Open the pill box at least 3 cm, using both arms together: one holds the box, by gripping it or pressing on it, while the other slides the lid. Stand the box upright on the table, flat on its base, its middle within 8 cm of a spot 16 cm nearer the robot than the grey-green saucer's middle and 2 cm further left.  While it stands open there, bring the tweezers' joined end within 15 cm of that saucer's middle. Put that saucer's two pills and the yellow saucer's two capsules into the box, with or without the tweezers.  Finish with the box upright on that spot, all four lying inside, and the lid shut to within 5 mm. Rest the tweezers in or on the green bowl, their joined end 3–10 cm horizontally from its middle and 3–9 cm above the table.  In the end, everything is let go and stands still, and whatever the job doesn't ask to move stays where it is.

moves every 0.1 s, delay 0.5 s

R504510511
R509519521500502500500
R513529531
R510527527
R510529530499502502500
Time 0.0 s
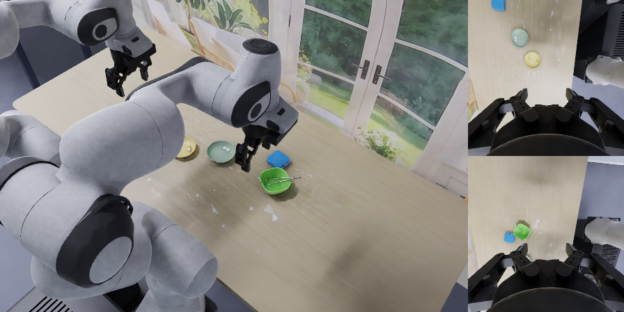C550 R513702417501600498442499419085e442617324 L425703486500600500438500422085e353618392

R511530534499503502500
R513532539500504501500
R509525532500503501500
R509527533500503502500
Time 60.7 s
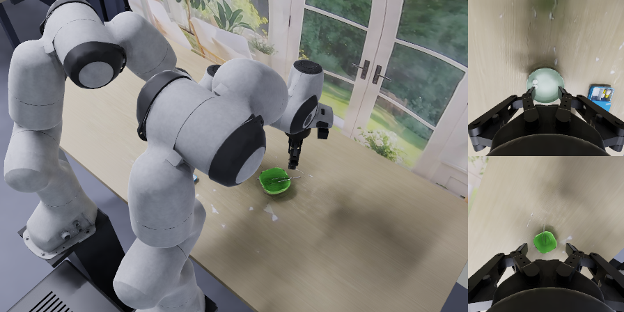C550 R542737448499600500488500401085e486614362 L487768484498600502444501417051e421625433

hold
hold
hold
L501506501
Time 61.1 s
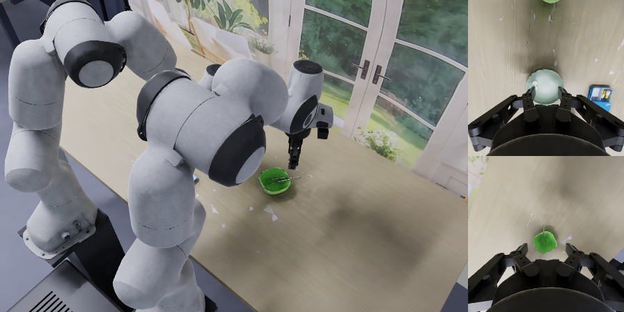C550 R542737448500600500488500401085e486614362 L487768483499600500443500418051e421625434

L502510502
L503513503
L503511503
L503511503
L502510503
L501510502
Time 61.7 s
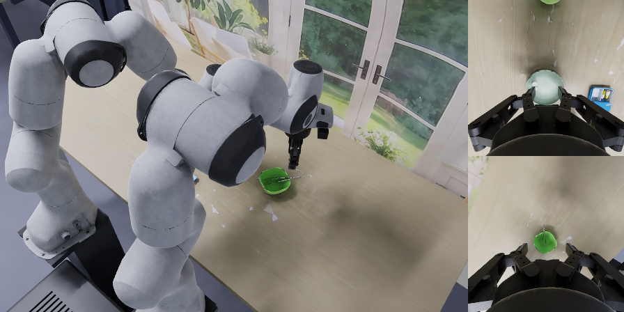C550 R542737448500600500488500401085e486614362 L488768483499600500443499418051e421625434

L501510502
L501509502
L501507503
L501504503
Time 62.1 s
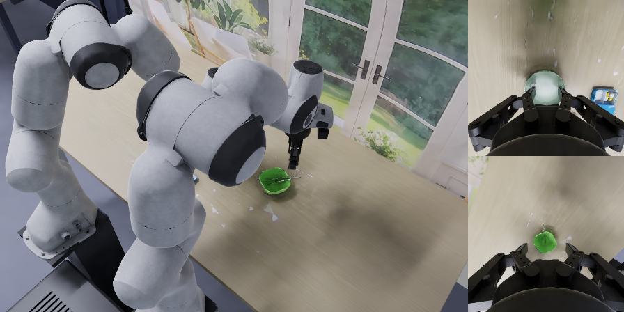C550 R542737448500600500488500401085e486614362 L488772483499600499443499418051e424627435

L501504502
L501503502
L501503502
L501503502
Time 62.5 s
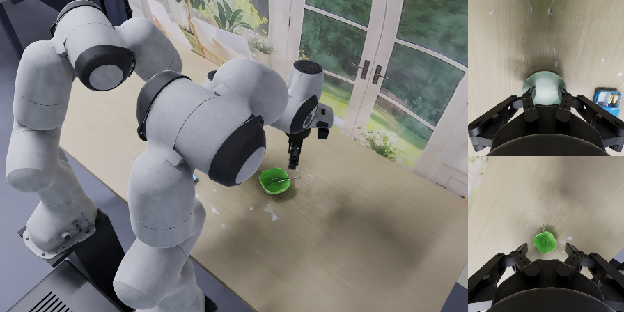C550 R542737448500600500488500401085e486614362 L488774483499600499443499418051e425628435

L501503501
L500503501
L500503500
L499503500
L499503500
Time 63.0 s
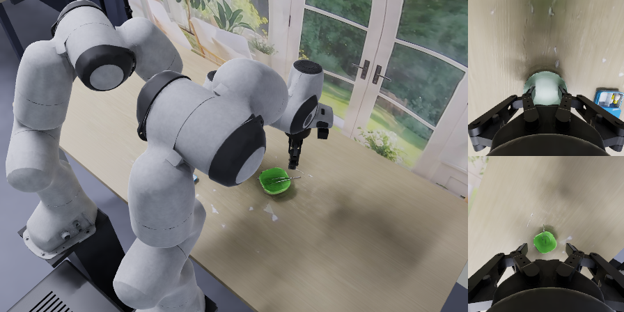C550 R542737448500600500488500401085e486614362 L488774484499600500443499418051e425628435

L499503500
L499502500
L499502499
L498502499500499500460
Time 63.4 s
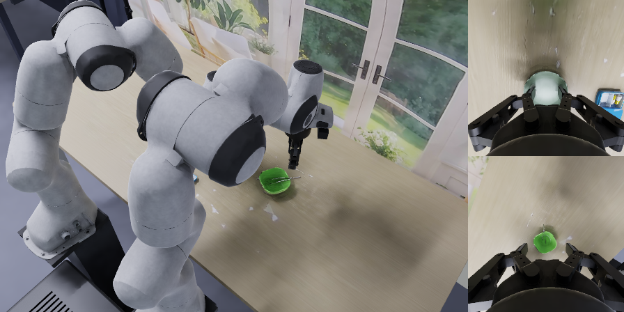C550 R542737448500600500488500401085e486614362 L488774484500600500443500418051e426628436

L498502499500499500460
L498502499499500501460
L497502498499500501466
L497503497499500501476
L496503496499500502486
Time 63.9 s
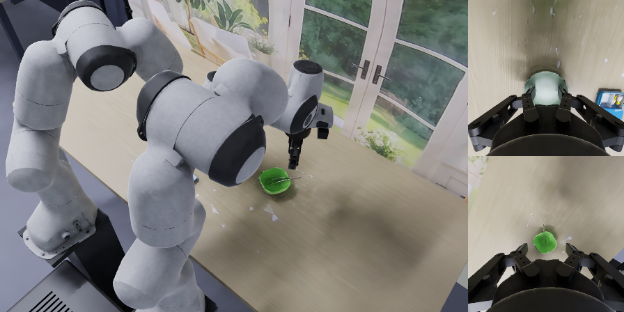C550 R542737448500600500488500401085e486614362 L488775484500600500443500418049e426628436

L495503495
L495503495
L495503495
L495503495
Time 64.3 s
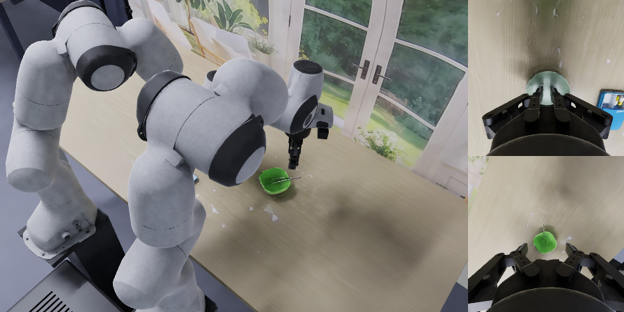C550 R542737448500600500488500401085e486614362 L489774485501600501443502418012e426629436

L495503495
L496503495
L496503495
L495503495
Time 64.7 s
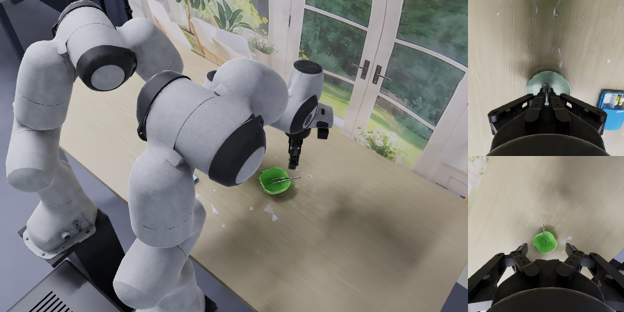C550 R543737448500600500488500401085e486614362 L489774485501600501443502418003e426629436

L496503495
L496503495
L496503495
L496503495
L496503495
L496503495
L496503495
L496503495
L496493495
L497482495
L497482495
L497482495
L496483497
L496484498
L499487501501499500521
L501493503502499499521
L501499503503499498517
L500506503503499498507
L500510503505499497500
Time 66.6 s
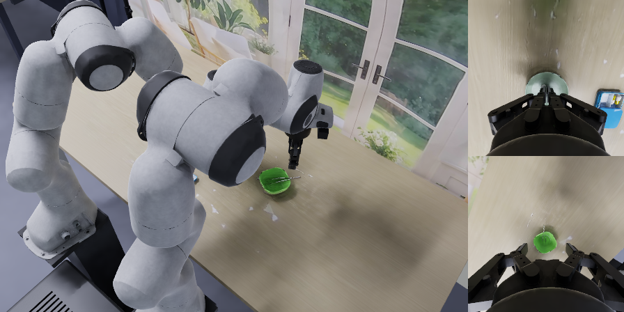C550 R543737448500600500488500401085e486614362 L489773484500600500442500418003e425628435

L501511503505499497500
L501511502505499497500
L501510502504499498500
L501509503503499499500
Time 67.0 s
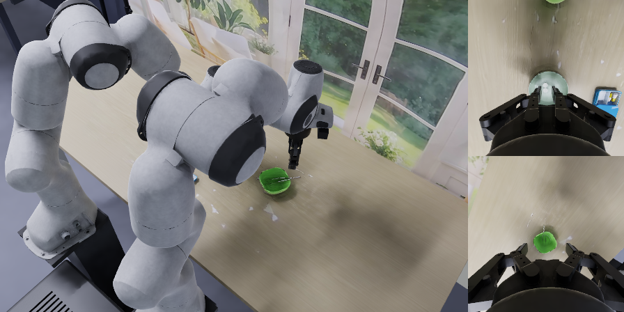C550 R543737448500600500488500401085e486614362 L490770485501600501443501418024e423627434

L501508503
L502507504
L502507504
L501507503
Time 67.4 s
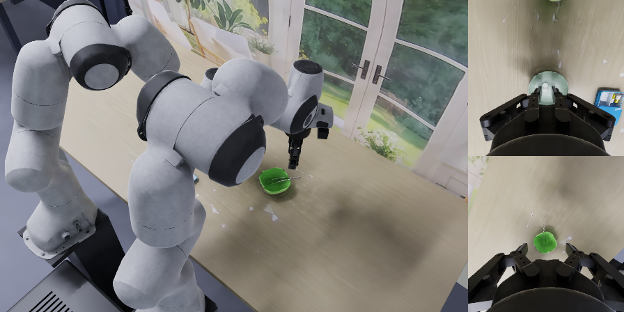C550 R543737448500600500488500401085e486614362 L490771485503600503443504418024e424627434

L501505502
L500503502
hold
hold
